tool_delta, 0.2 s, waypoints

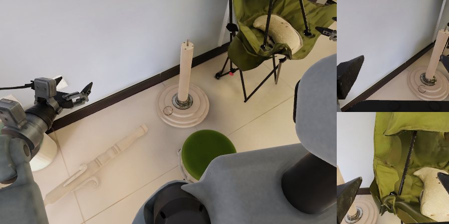R 583 454 663, -52 23 82, 84 -1 53, 101. L -283 476 401, 21 27 94, 98 -1 -21, 101. Camera 1147, 0 86 51, 100 0 0

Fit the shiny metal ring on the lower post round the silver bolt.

L485486505503501495500
